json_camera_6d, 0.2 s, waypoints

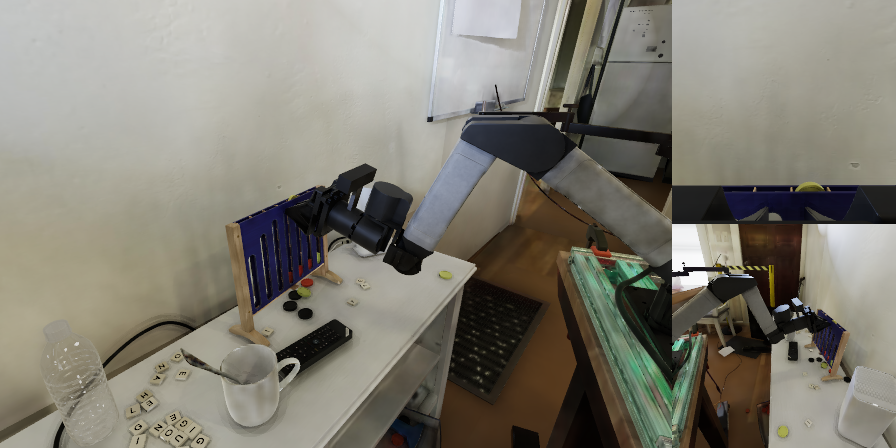R -83 -27 724, -80 -48 36, 54 -34 77, 31. Camera 504, 0 -91 -41
{"arm": {"position": [-0.083, -0.027, 0.724], "rotation": [0.247, -0.811, -0.530, 0.544, -0.337, 0.768], "gripper": 0.031}}

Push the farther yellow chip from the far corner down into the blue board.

{"arm": {"position": [-0.081, -0.006, 0.736], "rotation": [0.210, -0.828, -0.521, 0.543, -0.344, 0.766], "gripper": 0.030}}
